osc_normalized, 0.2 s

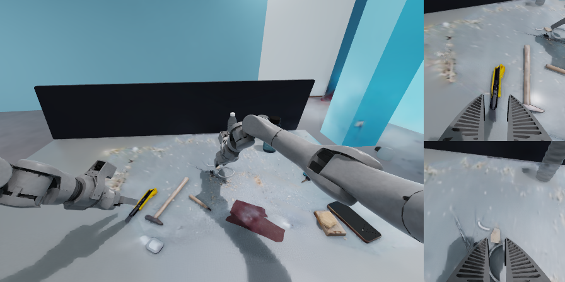R 591 -26 42, 54 19 -82, 32 -95 -1, 33. L 324 335 92, 55 -15 -82, -26 -96 -1, 50. Base. Camera -119 25 607, 86 -1 -51, -2 -100 -1

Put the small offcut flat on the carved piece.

[0.011, 0.013, -0.010, 0.003, 0.002, 0.000, 0.46, 0.000, 0.000, 0.000, 0.000, 0.000, 0.000, 0.17, 0.000, 0.000, 0.000]
